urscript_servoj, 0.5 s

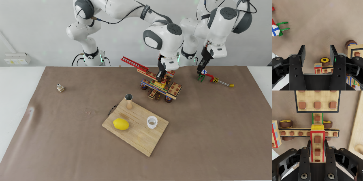R joints 36 25 17 -85 -8 106 -2, 423 111 167, -4 -3 -100, 84 -54 -1, 31. L joints -36 -30 20 -138 11 111 -70, 400 342 220, 0 0 -100, 77 -64 0, 49. Camera 1043 -50 897, -59 1 -81, 1 100 1
servoj([0.6314, 0.4280, 0.3004, -1.4861, -0.1323, 1.8579, -0.0328]) # right
rq_move(164) # right
servoj([-0.6361, -0.5170, 0.3526, -2.4142, 0.1836, 1.9340, -1.2204]) # left
rq_move(112) # left

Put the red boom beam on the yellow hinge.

servoj([0.6323, 0.4329, 0.3005, -1.4916, -0.1369, 1.8683, -0.0303]) # right
rq_move(255) # right
rq_move(110) # left
